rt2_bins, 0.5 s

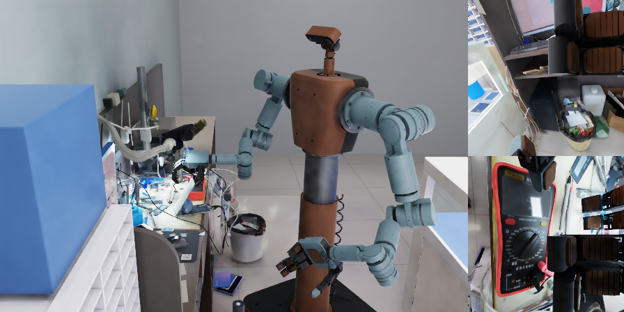R 455 -358 87, 7 -9 -99, -63 76 -12, 57, tips -74 -69 112, -85 -135 118, -63 -149 116, -14 -81 61, 5 -92 53. L 363 369 -1, 83 32 -46, 32 -94 -9, 147, tips -81 47 121, -118 210 87, -92 222 82, -12 82 61, 8 92 53. Base. Camera 1088 1305 852, -44 -83 -34, -89 46 0

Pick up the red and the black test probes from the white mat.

0 144 125 124 127 128 128 156 128 128 128 128 128 128 128 128 128 128 128 128 128 128 128 128 128 128 128 128 128 1 128 128 128 128 128 128 128 128 128 128 128 128 128 128 128 128 128 128
